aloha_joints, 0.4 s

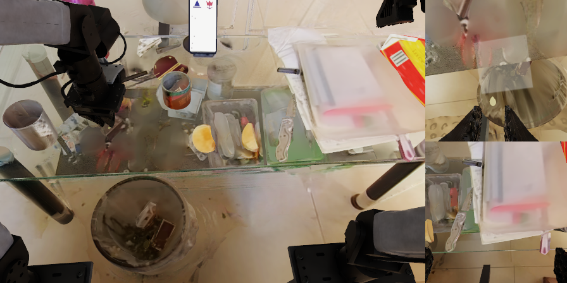R joints -14 77 99 -84 -5 -12, 275 -331 307, 48 -3 -88, -3 -100 1, 94. L joints -18 109 73 -54 0 -8, 324 174 26, 0 -1 -100, -18 -98 1, 20. Camera -82 0 558, 54 -8 -84, -8 -100 5
[-0.310, 1.904, 1.281, -0.940, 0.002, -0.144, 0.22, -0.250, 1.340, 1.729, -1.464, -0.093, -0.202, 1.00]

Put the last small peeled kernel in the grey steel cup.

[-0.313, 1.932, 1.255, -0.891, -0.006, -0.153, 0.23, -0.250, 1.340, 1.729, -1.464, -0.093, -0.202, 1.00]
